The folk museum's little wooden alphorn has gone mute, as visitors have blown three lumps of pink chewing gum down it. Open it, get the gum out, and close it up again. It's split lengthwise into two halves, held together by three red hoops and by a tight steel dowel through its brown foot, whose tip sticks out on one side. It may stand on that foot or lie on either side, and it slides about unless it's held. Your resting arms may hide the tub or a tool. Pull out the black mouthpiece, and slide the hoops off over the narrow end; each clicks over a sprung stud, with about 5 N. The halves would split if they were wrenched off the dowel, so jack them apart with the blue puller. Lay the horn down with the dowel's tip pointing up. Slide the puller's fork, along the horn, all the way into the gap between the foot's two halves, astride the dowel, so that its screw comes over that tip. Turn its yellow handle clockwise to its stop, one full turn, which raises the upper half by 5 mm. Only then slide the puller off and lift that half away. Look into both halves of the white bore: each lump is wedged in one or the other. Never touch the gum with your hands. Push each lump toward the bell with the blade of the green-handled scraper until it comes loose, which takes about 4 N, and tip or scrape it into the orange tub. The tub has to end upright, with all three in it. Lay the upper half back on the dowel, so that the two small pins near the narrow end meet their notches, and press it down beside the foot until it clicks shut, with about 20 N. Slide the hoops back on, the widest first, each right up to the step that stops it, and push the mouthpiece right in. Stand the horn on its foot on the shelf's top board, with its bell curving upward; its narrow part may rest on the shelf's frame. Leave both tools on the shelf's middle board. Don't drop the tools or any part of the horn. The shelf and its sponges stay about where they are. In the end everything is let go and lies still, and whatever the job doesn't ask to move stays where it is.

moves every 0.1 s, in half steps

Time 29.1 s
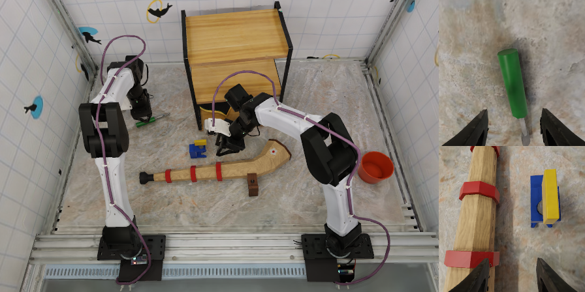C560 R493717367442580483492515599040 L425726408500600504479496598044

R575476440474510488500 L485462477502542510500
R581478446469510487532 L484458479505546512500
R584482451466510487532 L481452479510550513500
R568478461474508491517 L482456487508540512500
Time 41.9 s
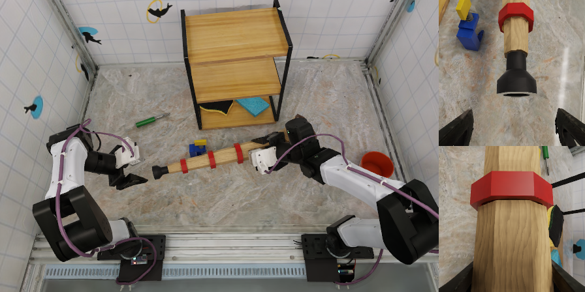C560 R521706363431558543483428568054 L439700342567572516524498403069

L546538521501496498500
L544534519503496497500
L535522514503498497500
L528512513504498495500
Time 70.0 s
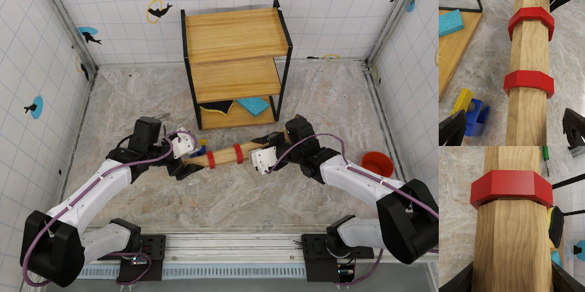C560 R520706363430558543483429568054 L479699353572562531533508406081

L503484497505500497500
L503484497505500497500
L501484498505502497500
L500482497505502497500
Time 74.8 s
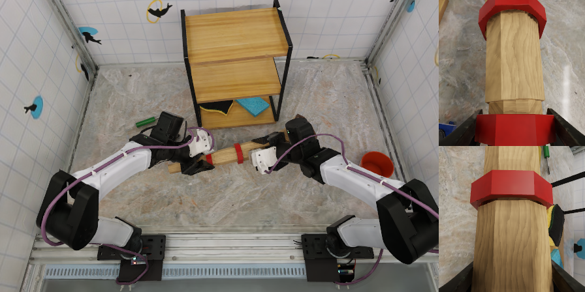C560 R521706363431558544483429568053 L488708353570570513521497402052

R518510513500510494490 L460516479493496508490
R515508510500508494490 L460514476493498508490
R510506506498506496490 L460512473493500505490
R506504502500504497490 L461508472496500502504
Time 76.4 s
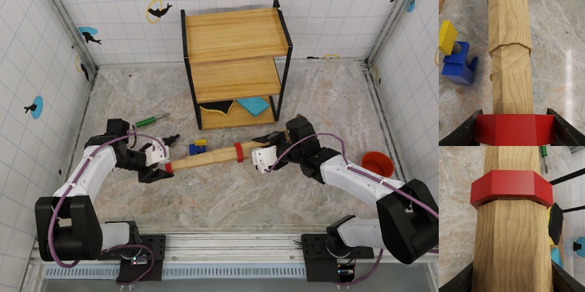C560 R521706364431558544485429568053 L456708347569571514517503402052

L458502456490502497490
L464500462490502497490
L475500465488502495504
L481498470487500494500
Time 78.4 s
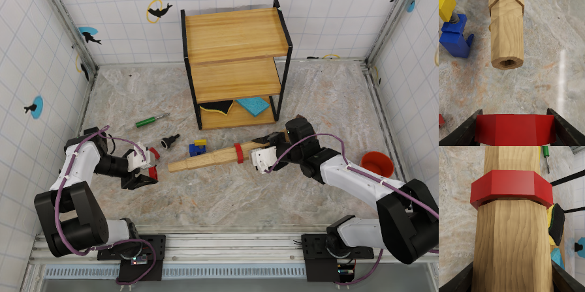C560 R521706363431558544484429569053 L446708342570570512520497402052

L501500498500500500490
hold
L490510521503488500490
L478520541506476502490
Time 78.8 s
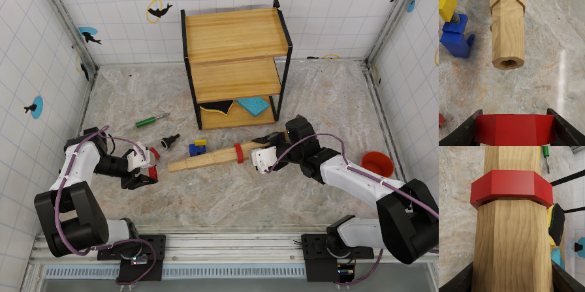C560 R521706363431558544484429569053 L445708343570570514522497403052

L464532564509462502490
L453542576509454502504
L461534567509462502490
L456534570509460502493
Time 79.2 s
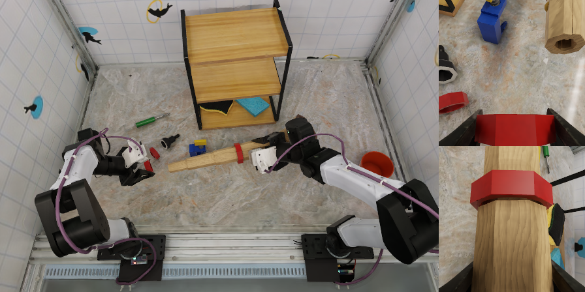C560 R521706363431558544484429569053 L440713351566570529540500408052

L450538573509456502493
L442546577507450501493
L437546580509450502490
L438546573509454505490
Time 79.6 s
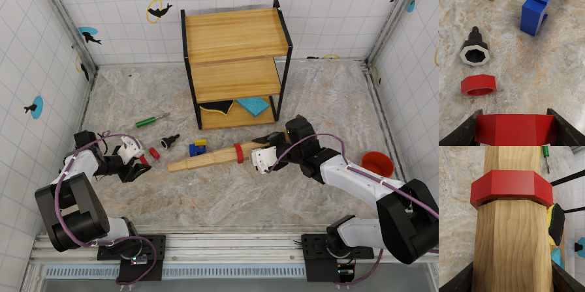C560 R521706363431558544484429569053 L433718359559568543559499419052

L440546567510458506490
L453550549506468508490
L460554537505476510490
L468550528505484510490
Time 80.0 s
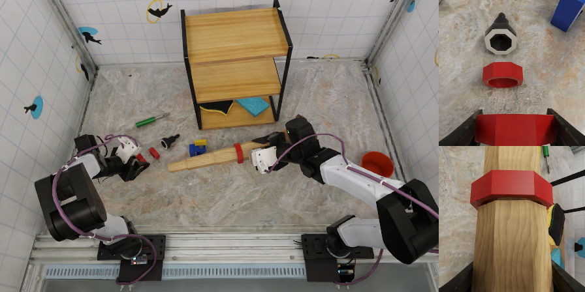C560 R521706363431558544484429569053 L430725363555567549569497428052

L473544522507488511504
L477538517505490512490
L480534514505492512493
L481532513504494511493
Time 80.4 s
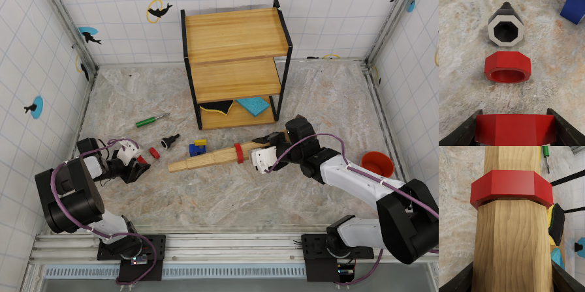C560 R521706363431558544484429569053 L429729364554567551571497429052

L484532510502494510493
L484524510502494510490
L482520508502494510490
L484516510502494510524
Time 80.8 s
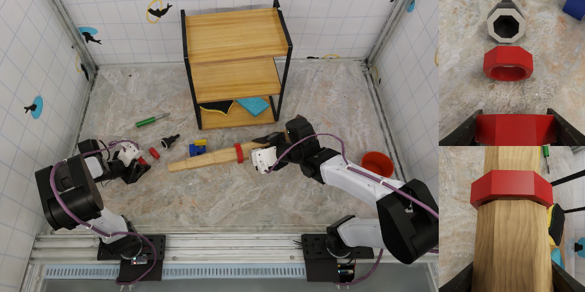C560 R521706363431558544484429569053 L429731364554567551571497429056

L484516510502494510524
L485516508502494510516
L484516507501494511500
L486514507502496510500
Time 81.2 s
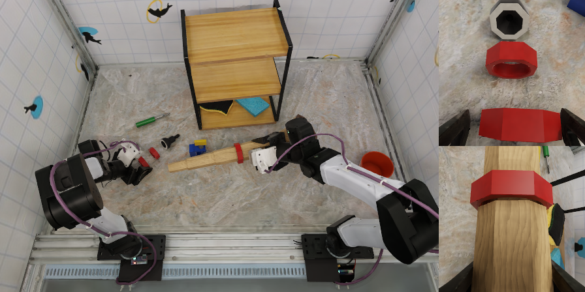C560 R521706363431558544484429569053 L428732364552568552572498430075

L489508507502498507500
L493504505
L497502503
L496490483497502500500
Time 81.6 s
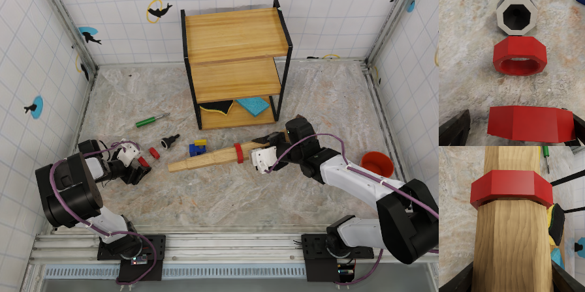C560 R521706363431558544484429569053 L427733365550569553573500431075

L493480465494504498500
L487460460494504495500
L486436464498506496500
L510410495504510495500
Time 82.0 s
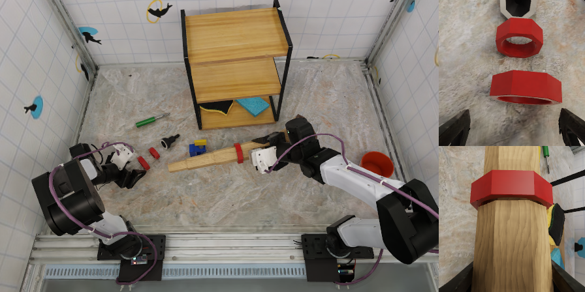C560 R521706363431558544484429569053 L423730361548571551575498434075

L534392519508516494500
L566384530508518491500
L589382534503520487500
L603384530502518486500
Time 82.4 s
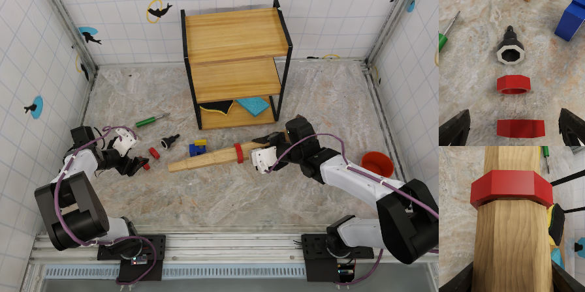C560 R521706363431558544484429569053 L431715367553569550568502426075

L604386529502518486500
L598402515502514489500
L590416506501512490500
L579428500501510493500
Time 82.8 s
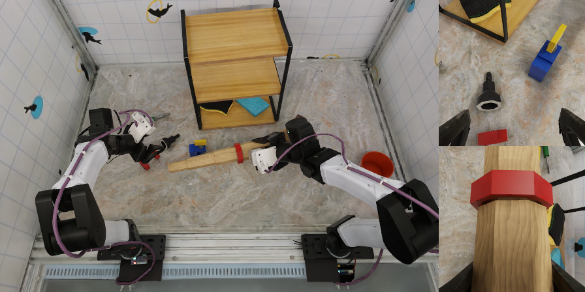C560 R521706363431558544484429569053 L447704370561566544559499420075

L578432495501510496516
L580434495505510497516
L582434491508512497508
L582438491508512497500
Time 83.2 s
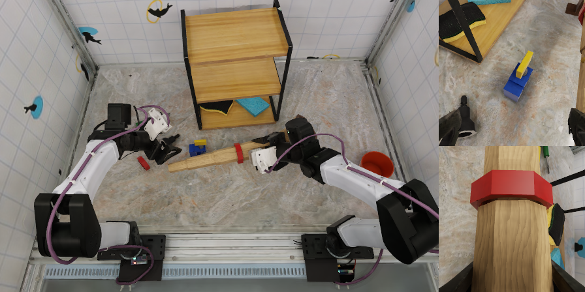C560 R521706363431558544484429569053 L460699367565566537552496415090

L582436494513512498500
L585436496517512496500
L585438496520512496500
L586440498521512494500
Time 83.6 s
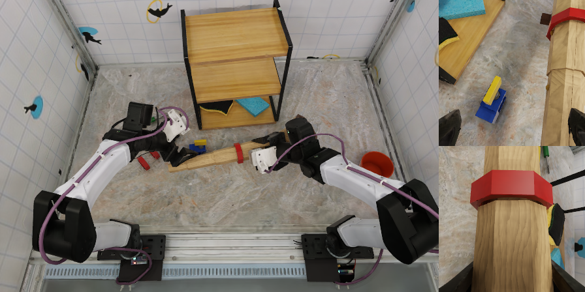C560 R521706363431558544484429569053 L474698363569566530544495410090

L588440499521512494500
L589448500522512493500
L584456503522510493500
L575468504519510493500
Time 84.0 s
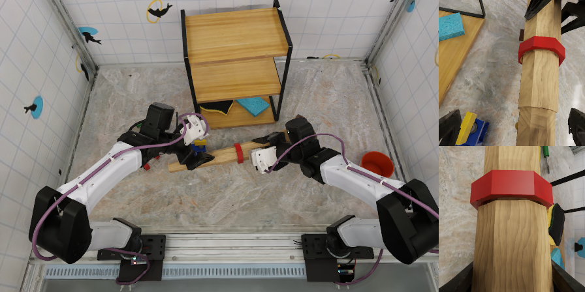C560 R521706363431558544484429569053 L487695359572564527536499407090

L564476508515508495500
L542474512512504495500
L535476512512502495500
L532476509512502495500
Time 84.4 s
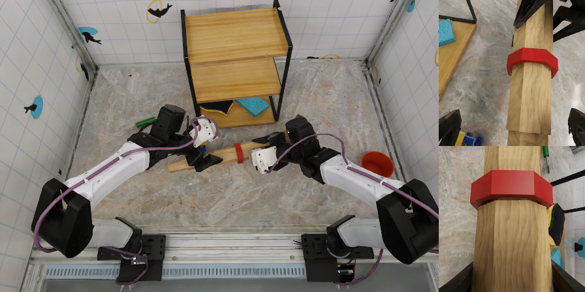C560 R521706363431558544484429569053 L493697358573564526533500406090

L536480504511506496500
L531484503508506497500
L527486505508504497500
L527482505508504497500
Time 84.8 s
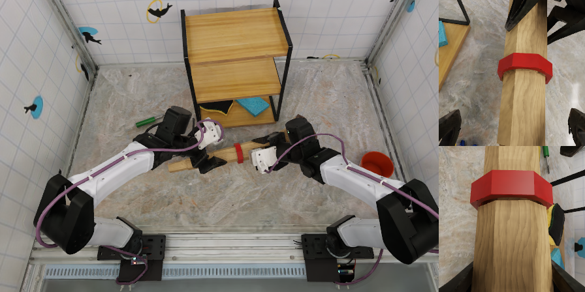C560 R521706363431558544484429569053 L496698357573564524531500405090

L529482503510504495500
L526484504508504497500
L523482507508504497500
L518480507508502497500
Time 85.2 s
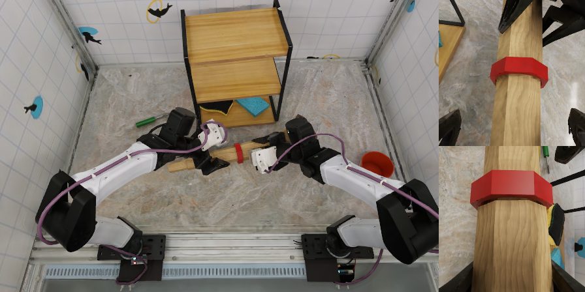C560 R521706363431558544484429569053 L498700356573565522529500404090

L516478509510502495500
L515474507510502495500
L515474507510502495500
L515474507510502495500
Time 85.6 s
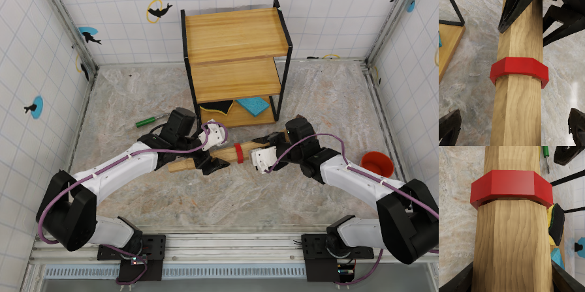C560 R521706363431558544484429569053 L498700356573565522529500404090

L513476509510502495500
L512476508508502497500
L509478508507500495500
L508480507505500497500
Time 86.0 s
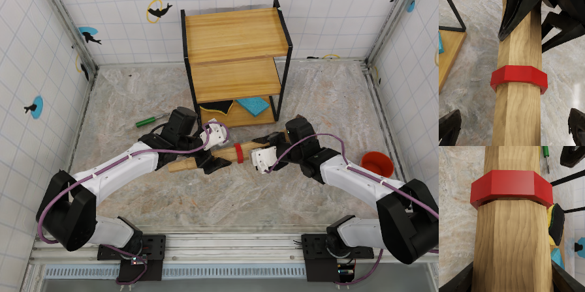C560 R521706363431558544484429569053 L500698357574563524528502404090

L503488505
L500492503
L500496500
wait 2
L513512500496504502500
L527524502493506505500
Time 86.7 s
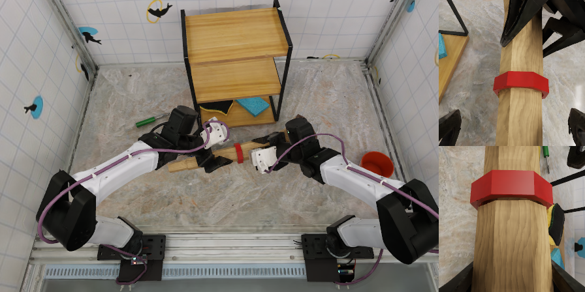C560 R521706363431558544484429569053 L501697358574563524528503404090

L546544505488510508500
L554562504484512513500
L547558503485510511500
L536546502488508508500
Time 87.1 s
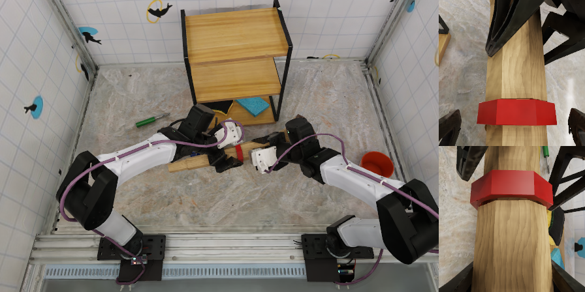C560 R521706363431558544484429569053 L509704359572568515522498402090

L518526500493504505500
L507516501
L501512498
L500514497
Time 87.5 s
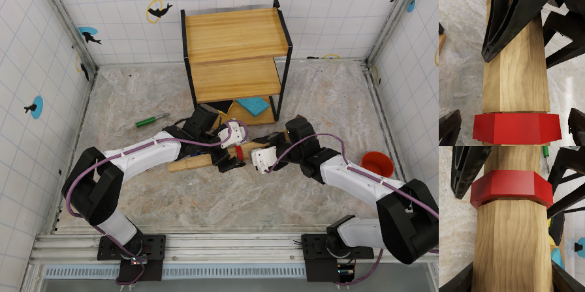C560 R521706363431558544484429569053 L511705359572568514521498402090

L500514497
L500514497
L500514497496500502482
L500510497496500502482
L500504497499500502491
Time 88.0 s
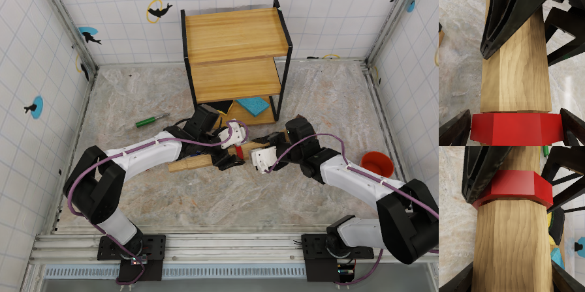C560 R521706363432558544484429569053 L511706359571569513521497402073

L500504497
L500504497
L500504497
L498504499499500502480
L498504499499500502480
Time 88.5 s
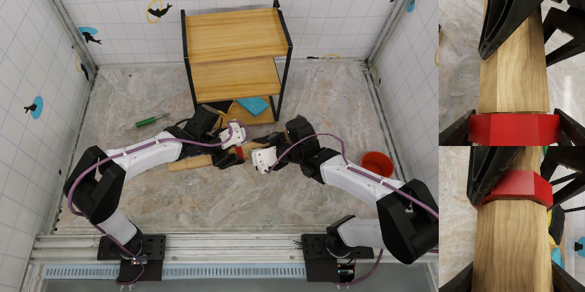C560 R521706363432558544483429569053 L511707359571569513521497402062

L497502500499500502490
L498502499499500502493
L498502499499500502493
L498502499499500502493
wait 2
R502500501 L493506496
R503502503 L488510495497500503490
R506502505501502498490 L482514493495500506490
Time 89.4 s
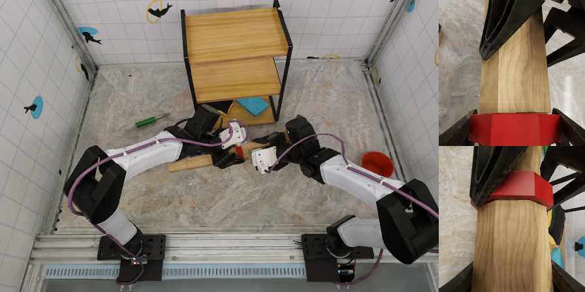C560 R521706363432559544483429569053 L511707359571569513521497402061

R508504507501504496490 L478518492493498508504
R510506506501504496490 L475522486492498509500
R515508510501506496490 L471526485491498511490
R516508512501508493490 L465528486491498511490
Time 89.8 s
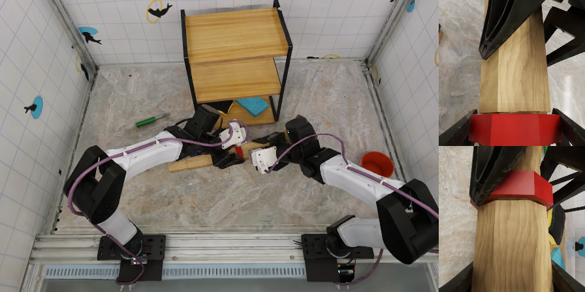C560 R521707363432559544483429569053 L511707359571569513521497402061

R518510513501508493490 L461530485490496512504
R518510513501510493490 L458530485490496512500
R520510514501510493490 L453530484490496512490
R518510513501508493490 L450530481491498511490
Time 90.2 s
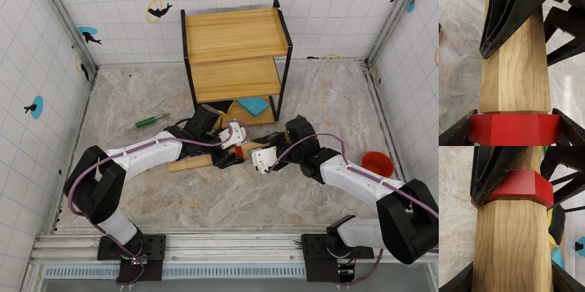C560 R521707363432559544483429569053 L511707359571569513521496402061

R516510512501508493490 L447528479491498511504
R515508510500508494490 L444526479494498510500
R513506509501506496490 L444522479495500509490
R508504507500504497490 L447516479498502506490
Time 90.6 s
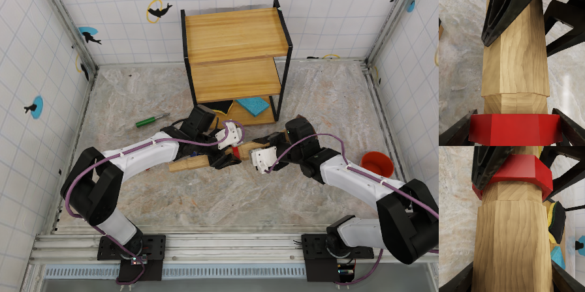C560 R522707364432559544483429569053 L508707358572569512521496402061

R505502504501502498490 L449510480499502504504
R500500500500498500490 L444506479500504503500
R496498499502496501490 L441504476502504501490
R494496498 L427506469502506501490
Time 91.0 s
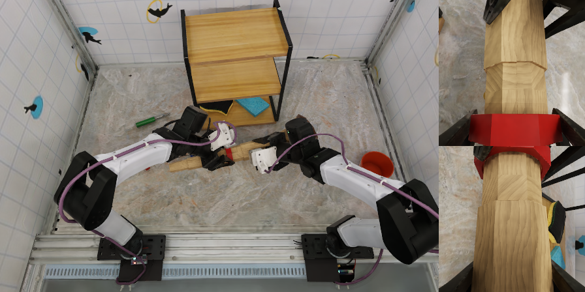C560 R522707364433559544483429569053 L502707357571569512521496402061

R493496496500494503490 L412506461502508501504
R494496498 L402508458500510500500
R494496498 L400508454500510500490
R494496498 L421508456500510500490
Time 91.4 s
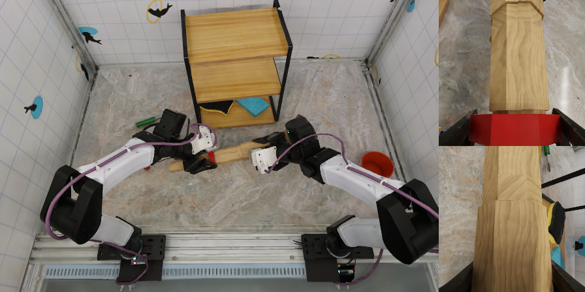C560 R521707364432559544483429569053 L490708355571570512521495402061

R497498497 L423508455500512500504
R498498499 L423506452500514500500
L431506454498512499490
R495498496 L428506452500512497490
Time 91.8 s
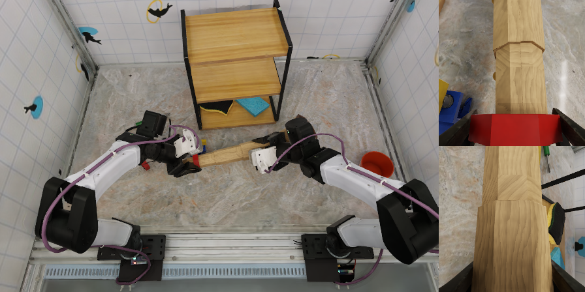C560 R521706363432559544483429569053 L477708352570571511520495402061

R495498496 L422506449501512498504
R497500497 L433508453500510497500
R497498497 L431508449501512498490
R497500497 L429508447501512498490
